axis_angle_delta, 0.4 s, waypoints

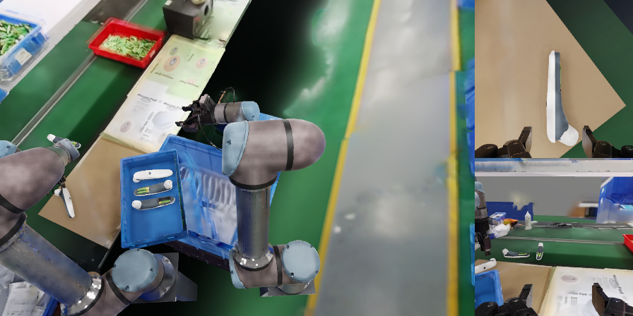R 565 143 291, 26 89 -37, 96 -28 0, 70. L 364 691 95, 0 0 -100, -44 90 0, 60. Camera -127 -50 1181, 49 -2 -87, -5 -100 0

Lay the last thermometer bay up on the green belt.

right position: 0.0 0.0 0.0; rotation: 0.38 0.91 -0.19 0.1; gripper: 7.0
left position: -0.5 -0.3 0.2; rotation: 0.07 -0.05 1.00 0.9; gripper: 6.0
